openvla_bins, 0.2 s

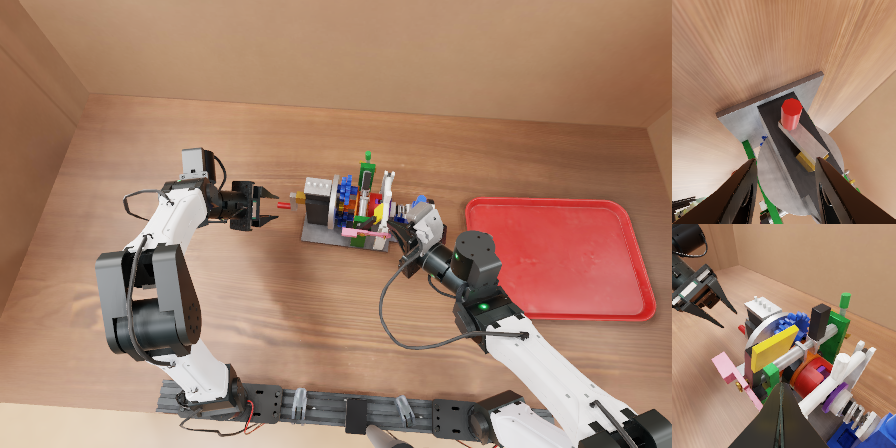R 107 4 732, -64 -54 55, 75 -60 28, 0. L -140 -38 853, 68 1 73, 6 -100 -5, 39. Camera 868, 2 -40 -92

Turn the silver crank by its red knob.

127 128 128 129 128 128 0 125 126 131 122 129 129 106
